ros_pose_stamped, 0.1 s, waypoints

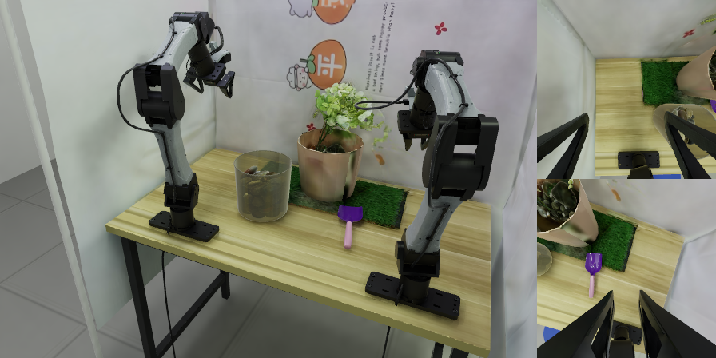R 234 -241 261, 43 11 -90, 34 -94 5, 35. L 277 358 310, 51 1 -86, -1 -100 -2, 98. Camera -784 -325 676, 80 38 -47, 43 -90 0
right_pose: {position: {x: 0.2344, y: -0.2412, z: 0.2611}, orientation: {x: -0.959, y: -0.173, z: -0.226, w: 0.016}}
right_gripper: {position: 0.0346}
left_pose: {position: {x: 0.2769, y: 0.3583, z: 0.3098}, orientation: {x: -0.965, y: 0.006, z: -0.262, w: 0.008}}
left_gripper: {position: 0.0982}

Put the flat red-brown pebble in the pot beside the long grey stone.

right_pose: {position: {x: 0.2129, y: -0.1960, z: 0.2511}, orientation: {x: -0.942, y: -0.225, z: -0.249, w: 0.013}}
right_gripper: {position: 0.0342}
